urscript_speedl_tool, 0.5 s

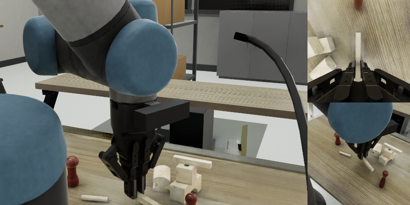R -32 306 544, 0 100 0, -72 0 -69, 10. Camera 343, 0 28 96, 100 0 0

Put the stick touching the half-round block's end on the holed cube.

speedl(in_tool([0.001, 0.000, -0.032, 0.00, 0.00, 0.00]), a=5)
rq_move(254)
